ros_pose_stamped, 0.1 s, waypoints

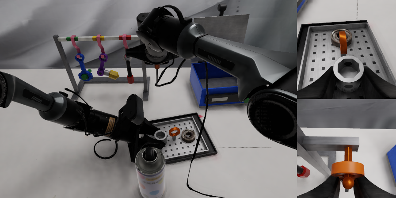R 538 -17 159, 67 -2 -74, -4 -100 -1, 15. L 343 -14 30, 8 -86 -50, -100 -9 0, 34. Camera 16 -12 480, 73 4 -68, 1 -100 -5
right_pose: {position: {x: 0.5376, y: -0.0169, z: 0.1594}, orientation: {x: 0.932, y: -0.019, z: 0.362, w: 0.002}}
right_gripper: {position: 0.0155}
left_pose: {position: {x: 0.3427, y: -0.0136, z: 0.0295}, orientation: {x: 0.640, y: -0.583, z: 0.368, w: 0.339}}
left_gripper: {position: 0.0336}

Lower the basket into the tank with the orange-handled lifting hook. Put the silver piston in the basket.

right_pose: {position: {x: 0.5376, y: -0.0170, z: 0.1584}, orientation: {x: 0.931, y: -0.020, z: 0.363, w: -0.001}}
right_gripper: {position: 0.0046}
left_pose: {position: {x: 0.3428, y: -0.0143, z: 0.0249}, orientation: {x: 0.639, y: -0.581, z: 0.375, w: 0.336}}
left_gripper: {position: 0.0480}
